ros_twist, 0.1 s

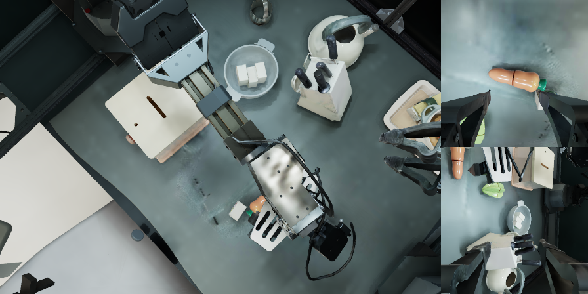R 90 -131 254, -18 74 -65, 2 66 75, 55. L -73 -80 78, 0 2 -100, -99 -15 -1, 62. Camera -123 10 713, 9 9 -99, 70 -72 0

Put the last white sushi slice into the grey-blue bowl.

right_twist: {linear: {x: 0.000, y: 0.000, z: 0.000}, angular: {x: 0.00, y: 0.00, z: 0.00}}
right_gripper: {position: 0.056}
left_twist: {linear: {x: 0.002, y: 0.000, z: 0.005}, angular: {x: 0.00, y: 0.00, z: 0.00}}
left_gripper: {position: 0.063}
